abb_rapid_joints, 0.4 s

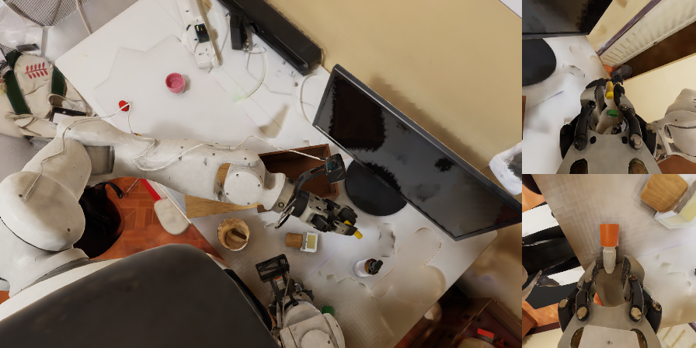R joints -48 -46 9 -117 -50 1 60, 245 -41 27, 11 37 -92, 96 -27 0, 43. L joints 62 -54 -38 -99 4 -3 -15, 427 -15 177, 49 -83 -25, -45 -49 74, 13. Camera 200 -2 1041, 17 22 -96, 79 -61 0
T_ROB_R: MoveAbsJ [-47.8,-46.1,9.2,-116.8,-50.4,0.6,60.4], vmax, fine, tool0;
T_ROB_R: g_MoveTo 43.3;
T_ROB_L: MoveAbsJ [61.6,-54.3,-37.7,-99.5,4.4,-3.2,-14.6], vmax, fine, tool0;
T_ROB_L: g_MoveTo 12.7;

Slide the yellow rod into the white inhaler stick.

T_ROB_R: MoveAbsJ [-48.2,-47.5,8.6,-114.4,-51.2,0.3,59.2], vmax, fine, tool0;
T_ROB_R: g_MoveTo 44.2;
T_ROB_L: g_MoveTo 0.0;
